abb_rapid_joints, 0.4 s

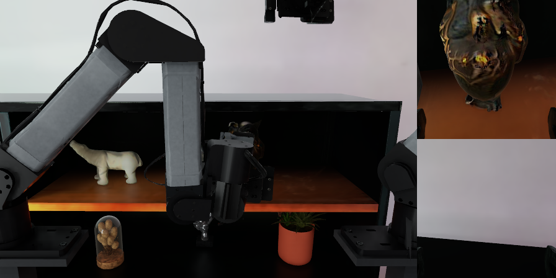R joints 38 58 66 -23 30 8, 310 -176 611, 97 12 -22, 12 -99 -1, 98. L joints -82 135 45 83 -70 -5, 212 -64 278, 98 -21 -4, -21 -98 -1, 98. Camera -415 5 494, 98 0 -22, 0 -100 0
T_ROB_R: MoveAbsJ [38.0,57.8,65.9,-22.6,30.0,8.0], vmax, fine, tool0;
T_ROB_R: g_MoveTo 97.7;
T_ROB_L: MoveAbsJ [-81.8,134.9,45.3,83.4,-69.6,-5.1], vmax, fine, tool0;
T_ROB_L: g_MoveTo 97.7;

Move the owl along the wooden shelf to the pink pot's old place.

T_ROB_L: MoveAbsJ [-80.8,132.3,44.3,81.7,-68.3,-5.3], vmax, fine, tool0;
T_ROB_L: g_MoveTo 98.2;
